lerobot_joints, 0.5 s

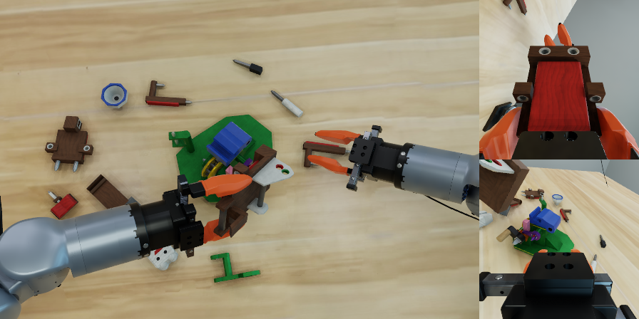R joints 19 104 -27 -43 37 -32, 342 -137 134, 43 79 -44, 90 -41 15, 32. L joints -44 98 -35 -45 -30 -107, 246 -6 220, 23 -93 -28, 50 -13 85, 72. Camera 138 1 756, 30 -2 -95, -8 -100 0
{"right_j1.pos": 18.8, "right_j2.pos": 104.3, "right_j3.pos": -27.2, "right_j4.pos": -43.4, "right_j5.pos": 37.0, "right_j6.pos": -32.0, "right_grip.pos": 35, "left_j1.pos": -44.1, "left_j2.pos": 98.4, "left_j3.pos": -34.8, "left_j4.pos": -44.8, "left_j5.pos": -29.7, "left_j6.pos": -106.8, "left_grip.pos": 79}

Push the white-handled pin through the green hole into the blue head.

{"right_j1.pos": 19.6, "right_j2.pos": 107.2, "right_j3.pos": -29.3, "right_j4.pos": -43.3, "right_j5.pos": 32.4, "right_j6.pos": -27.7, "right_grip.pos": 34, "left_j1.pos": -44.0, "left_j2.pos": 97.8, "left_j3.pos": -35.0, "left_j4.pos": -43.5, "left_j5.pos": -28.4, "left_j6.pos": -101.1, "left_grip.pos": 64}
